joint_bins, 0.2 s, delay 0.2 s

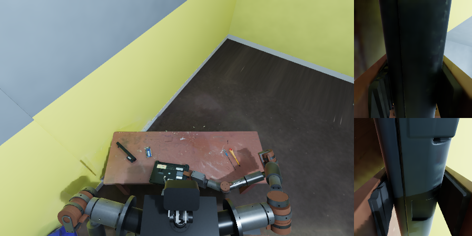R joints -46 62 -14 -110 -48 40 6, 296 -48 80, 40 88 -26, 11 24 96, 33. L joints -52 -104 148 -82 132 59 150, 228 49 63, 97 -23 -11, 16 21 96, 29. Camera -129 12 1384, 57 1 -82, 3 -100 1

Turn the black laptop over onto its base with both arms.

137 128 125 121 145 132 119 99 130 128 130 122 128 125 130 0
